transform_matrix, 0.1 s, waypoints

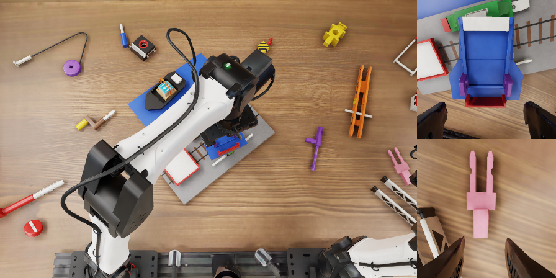R 196 -484 56, 25 6 -97, 32 -95 3, 37. L 287 -8 149, 0 1 -100, 42 -91 -1, 68. Camera 29 21 890, 31 1 -95, -1 -100 -1
right matrix: 0.915 0.319 0.248 0.196 0.316 -0.947 0.055 -0.484 0.252 0.028 -0.967 0.056; gripper: 0.037
left matrix: 0.907 0.422 0.002 0.287 0.422 -0.907 0.007 -0.008 0.005 -0.005 -1.000 0.149; gripper: 0.068

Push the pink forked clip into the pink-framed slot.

right matrix: 0.920 0.315 0.235 0.203 0.305 -0.949 0.078 -0.477 0.248 0.000 -0.969 0.031; gripper: 0.038
left matrix: 0.906 0.423 0.001 0.287 0.423 -0.906 0.005 -0.008 0.003 -0.004 -1.000 0.148
